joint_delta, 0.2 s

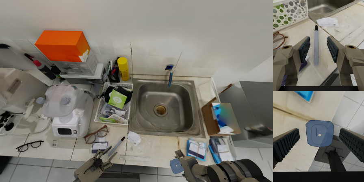R joints 16 61 103 78 -39 33 81, 384 -451 23, 0 0 -100, -95 -32 0, 75. L joints -96 -121 162 -78 32 63 -35, 440 -95 46, 61 -54 -59, -66 -75 1, 35. Camera 441 -234 729, 47 2 -88, 2 -100 -1

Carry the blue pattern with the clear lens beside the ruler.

R477502500495501483499501 L556549535428542461507528
